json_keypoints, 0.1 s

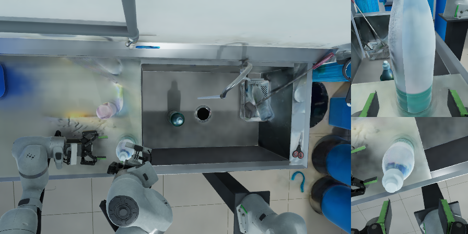R 341 327 652, 0 0 -100, -29 -96 0, 62. L 370 437 455, -8 -98 -20, -100 9 -1, 88. Camera 598 285 1506, -9 -14 -99, 0 -99 14
{"right": {"points": [340.9, 326.9, 771.6, 353.1, 365.9, 651.5, 329.5, 287.2, 651.7]}, "left": {"points": [379.7, 554.4, 478.8, 316.2, 441.8, 454.7, 423.3, 432.6, 455.3]}}

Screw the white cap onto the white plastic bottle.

{"done": true}
